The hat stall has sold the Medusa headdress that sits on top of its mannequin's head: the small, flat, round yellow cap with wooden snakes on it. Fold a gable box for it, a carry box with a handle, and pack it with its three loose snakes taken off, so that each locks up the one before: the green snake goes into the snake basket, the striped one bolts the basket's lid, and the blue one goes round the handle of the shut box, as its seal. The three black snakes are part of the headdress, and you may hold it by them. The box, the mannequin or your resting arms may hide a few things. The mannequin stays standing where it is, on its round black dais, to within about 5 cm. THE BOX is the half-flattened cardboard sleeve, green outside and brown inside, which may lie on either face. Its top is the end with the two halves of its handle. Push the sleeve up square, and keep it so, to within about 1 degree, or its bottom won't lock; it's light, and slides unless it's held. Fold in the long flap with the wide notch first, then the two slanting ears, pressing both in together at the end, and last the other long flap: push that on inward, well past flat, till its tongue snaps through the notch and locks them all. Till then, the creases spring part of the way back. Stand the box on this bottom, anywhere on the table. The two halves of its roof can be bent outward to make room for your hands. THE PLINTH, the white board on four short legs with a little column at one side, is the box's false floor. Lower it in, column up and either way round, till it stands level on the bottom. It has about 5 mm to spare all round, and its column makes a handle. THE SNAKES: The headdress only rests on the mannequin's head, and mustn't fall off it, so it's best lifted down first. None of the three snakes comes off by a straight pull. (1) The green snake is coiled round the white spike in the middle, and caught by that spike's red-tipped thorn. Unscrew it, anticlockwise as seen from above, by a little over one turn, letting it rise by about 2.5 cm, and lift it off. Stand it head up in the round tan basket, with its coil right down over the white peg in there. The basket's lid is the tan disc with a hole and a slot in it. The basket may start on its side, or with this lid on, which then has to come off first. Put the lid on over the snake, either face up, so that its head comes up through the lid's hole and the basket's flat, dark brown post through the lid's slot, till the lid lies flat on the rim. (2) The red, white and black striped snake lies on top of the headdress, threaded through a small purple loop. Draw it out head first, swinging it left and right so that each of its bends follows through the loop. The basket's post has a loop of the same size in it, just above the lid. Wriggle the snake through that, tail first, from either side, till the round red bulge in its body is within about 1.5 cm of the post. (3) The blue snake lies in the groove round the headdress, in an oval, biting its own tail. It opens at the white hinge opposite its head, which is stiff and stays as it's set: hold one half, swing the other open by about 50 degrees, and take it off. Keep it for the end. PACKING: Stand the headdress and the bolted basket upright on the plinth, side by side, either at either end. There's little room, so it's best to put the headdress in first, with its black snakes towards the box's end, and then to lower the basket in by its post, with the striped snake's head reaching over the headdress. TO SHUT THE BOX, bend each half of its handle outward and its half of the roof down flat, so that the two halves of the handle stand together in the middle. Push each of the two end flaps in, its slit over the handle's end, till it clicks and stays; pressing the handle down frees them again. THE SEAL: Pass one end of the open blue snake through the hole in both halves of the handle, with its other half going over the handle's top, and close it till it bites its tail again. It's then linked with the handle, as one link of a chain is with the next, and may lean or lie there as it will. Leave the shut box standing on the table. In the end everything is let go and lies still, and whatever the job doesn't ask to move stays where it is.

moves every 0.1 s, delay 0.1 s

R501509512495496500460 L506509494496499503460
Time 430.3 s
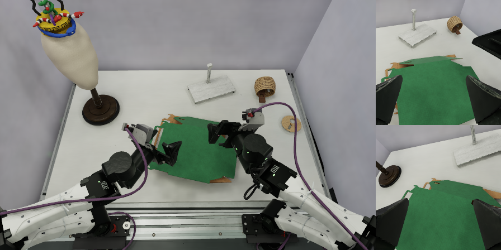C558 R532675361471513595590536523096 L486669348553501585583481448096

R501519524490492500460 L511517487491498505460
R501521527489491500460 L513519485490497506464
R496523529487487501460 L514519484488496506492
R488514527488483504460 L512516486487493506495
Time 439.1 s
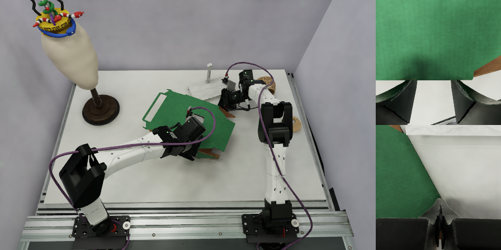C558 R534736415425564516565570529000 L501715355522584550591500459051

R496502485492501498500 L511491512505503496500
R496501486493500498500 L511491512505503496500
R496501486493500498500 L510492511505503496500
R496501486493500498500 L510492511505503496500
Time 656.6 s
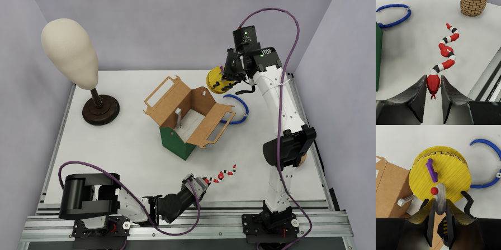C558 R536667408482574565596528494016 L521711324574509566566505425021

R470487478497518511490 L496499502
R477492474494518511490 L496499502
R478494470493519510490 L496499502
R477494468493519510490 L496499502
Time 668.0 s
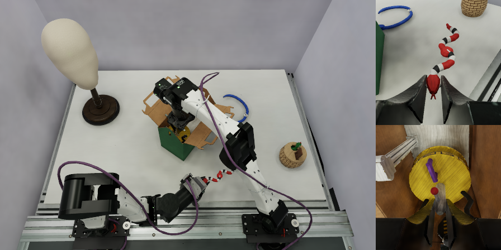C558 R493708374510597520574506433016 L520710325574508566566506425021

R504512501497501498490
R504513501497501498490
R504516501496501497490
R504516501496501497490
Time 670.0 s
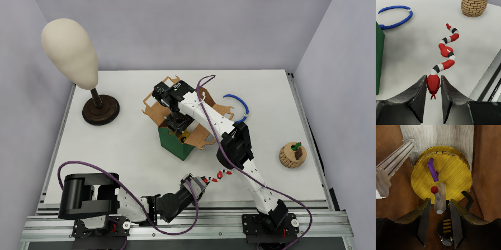C558 R492714374512598518574503433030 L520710325574508566566506425021

R502501499
R502501499
R503486501502500502500
R504471503505500505500
R505457505508500508500
R506455505509500508500
R509446508511500510500
R512446509512500510500
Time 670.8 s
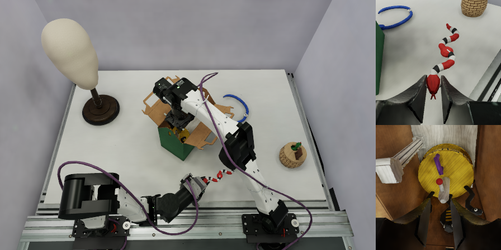C558 R492707376506597523574511434030 L520710325574508566566506425021

R513449511512500510500
R512462510509501507500
R514464515511500506500
R516465520512499505500
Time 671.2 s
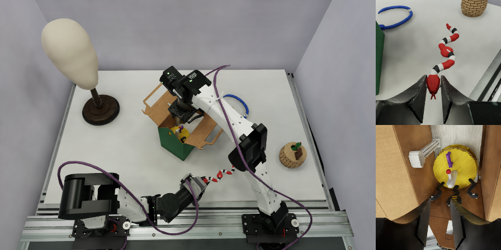C558 R494693378498594533573524436030 L520710325574508566566506425021

R519460526514498505500
R518463522513498505500
R522462526514498503500
R524461529516497503500
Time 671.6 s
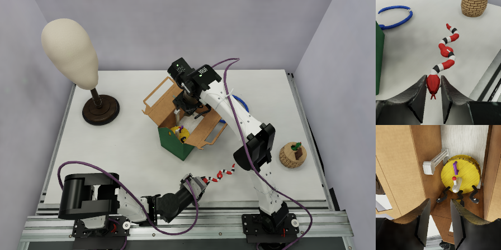C558 R498687384494591540572532439030 L520710325574508566566506425021

R527461533517496502500
R524465529515497502500
R528472530514496499500
R530479530513495496500
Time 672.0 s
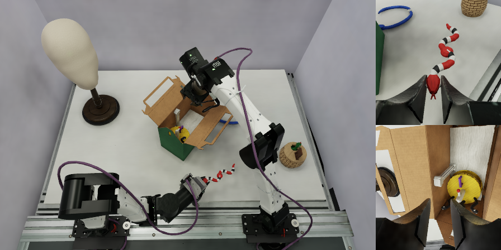C558 R505681392491587549573539445030 L520710325574508566566506425021

R534483535513494494500
R529485529512496495500
R531487530511496494500
R530490530511495493500
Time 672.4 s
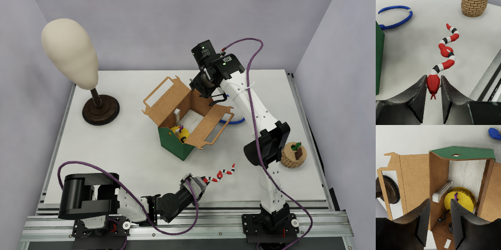C558 R513679401492583555577540451030 L520710325574508566566506425021

R535491533511494492500
R530493529510496493500
R532495531510496492500
R531498531509495492500
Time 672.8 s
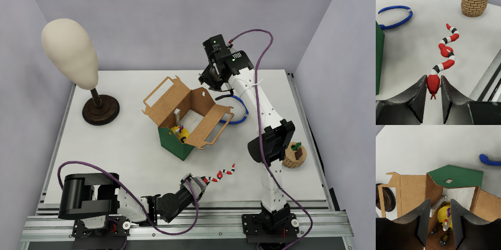C558 R522678408494580560582538457030 L520710325574508566566506425021

R534499535510494491500
R529501530508496492500
R534505522506495492500
R536509513505494491500
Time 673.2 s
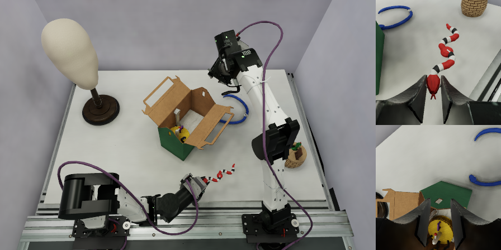C558 R532676416497576565586535463030 L520710325574508566566506425021

R542510508504492491500
R544497495505493493500
R540481486507493497500
R534476476507493498500
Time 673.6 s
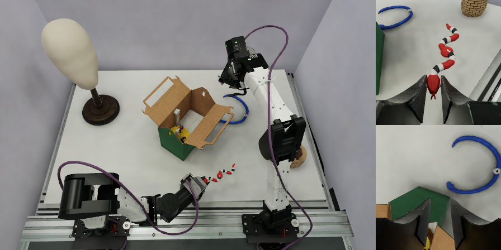C558 R545686416502580561591524465030 L520710325574508566566506425021

R521477481507493500500
R521485480505493499500
R524494479503494499500
R530501472500494498500
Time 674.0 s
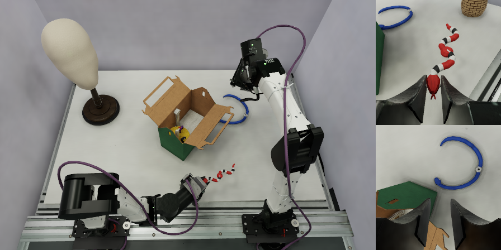C558 R553682408501578563593523470030 L520710325574508566566506425021

R525498478501495499500
R525493479502495499500
R525494477502494498500
R529500470500493498500
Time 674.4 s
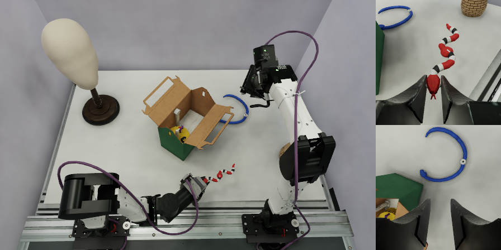C558 R562683400501580560594519473030 L520710325574508566566506425021

R524499476501495498500
R524498475501495498500 L507499503500498500500
R524500474500494498500 L514498506500496500500
R529504468498493497500 L521499509500494501500
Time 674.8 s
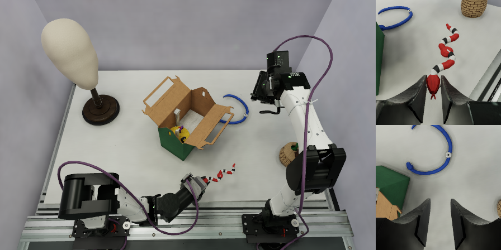C558 R570683392501581559596516475030 L521709325574507566566505425021

R525503473499495498500 L515506508499495503500
R524503471498494498500 L512512509499494506500
R523505469498493498500 L511514509498493506500
R528508465496493498500 L516511511498492505500
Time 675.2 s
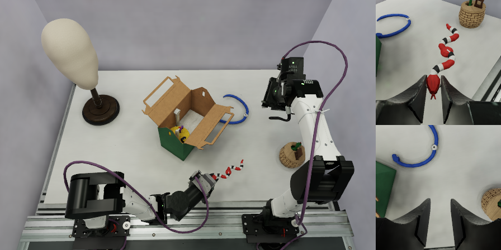C558 R579683385502582557597513478030 L528706327573505568568504427021

R523507470497494498500 L512512509498493504500
R522506470497493498500 L511513509498493505500
R521508469497492498500 L511514510498492505500
R526510464496493498500 L516512512498492505500
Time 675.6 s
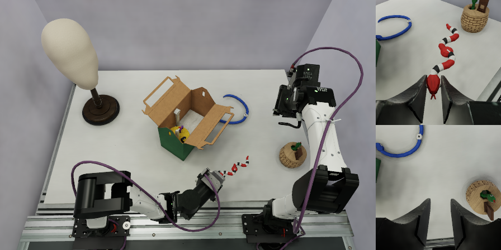C558 R588683377503583555598509481030 L534705329569506572572504430021

R522508470496494498500 L512512510498493504500
R520507470497493498500 L511513510498493505500
R520509469496492499500 L511514511498492505500
R525511464496492499500 L515513513498491505500
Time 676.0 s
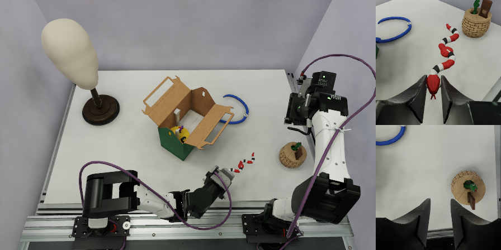C558 R596684368504585552598505483030 L540704331566507575575504434021

R520509469496493499500 L511514511498492505500
R517512471497492499500 L510515511498492505500
R517516471496491499500 L510515512498491505500
R520520468496492499500 L514514513498491505500
